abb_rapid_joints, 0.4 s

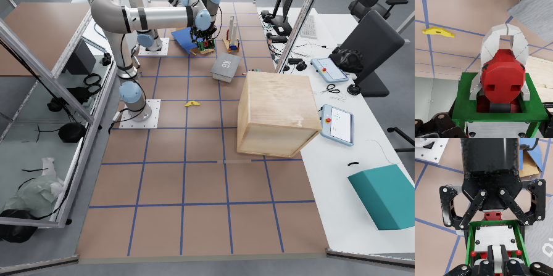R joints 107 -84 89 -94 -69 -91, 443 0 313, -14 35 -93, 95 32 -2, 11. L joints -91 -90 -135 -12 36 -130, 440 9 254, 30 -82 -49, 94 35 -2, 80. Camera 421 -1124 993, 3 49 -87, 100 -3 2
T_ROB_R: MoveAbsJ [107.1,-83.6,88.8,-93.6,-69.0,-91.0], vmax, fine, tool0;
T_ROB_R: g_MoveTo 11.2;
T_ROB_L: MoveAbsJ [-91.2,-90.5,-134.6,-11.8,35.9,-130.4], vmax, fine, tool0;
T_ROB_L: g_MoveTo 79.9;

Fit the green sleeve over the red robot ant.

T_ROB_R: MoveAbsJ [107.6,-83.4,89.3,-94.3,-69.0,-90.5], vmax, fine, tool0;
T_ROB_R: g_MoveTo 0.2;
T_ROB_L: g_MoveTo 39.0;
